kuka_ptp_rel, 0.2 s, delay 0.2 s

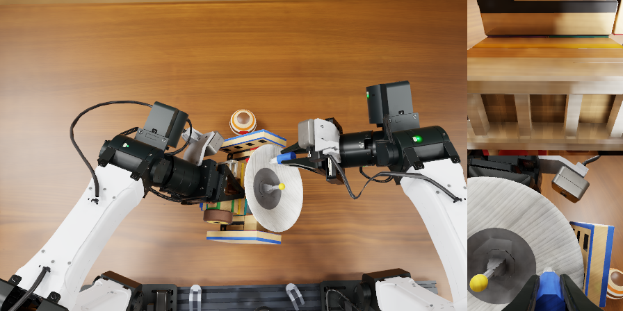R joints 7 76 61 -53 -59 -69, 242 -69 240, 6 88 -47, 100 -4 5, 17. L joints -21 79 58 -56 45 -19, 193 41 175, -13 -72 -68, -9 -68 73, 63. Camera 33 30 903, 31 0 -95, -2 -100 0

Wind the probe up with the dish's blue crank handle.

R: PTP_REL {A1 0.62, A2 -0.32, A3 0.01, A4 0.70, A5 0.22, A6 1.15}
R: GRIP(2.4)
L: PTP_REL {A1 -0.02, A2 0.16, A3 0.03, A4 0.10, A5 -0.02, A6 0.01}
L: GRIP(52.5)
